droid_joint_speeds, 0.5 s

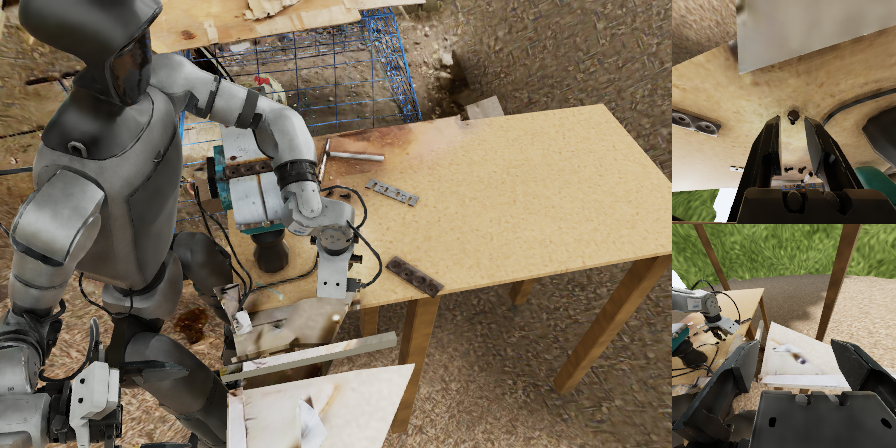R joints 15 -15 -72 -38 23 47 80, 168 -285 226, 90 36 -25, 36 -93 -5, 80. L joints -75 21 -87 20 -1 71 -63, 280 81 20, -3 19 -98, -100 -8 1, 24. Camera 394 -490 849, -12 62 -77, 98 18 -1

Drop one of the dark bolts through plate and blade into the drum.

[0.00, 0.00, 0.00, 0.00, 0.00, 0.00, 0.00, 0.00, 0.01, -0.01, 0.00, 0.03, 0.00, -0.01, 0.00, 0.79]
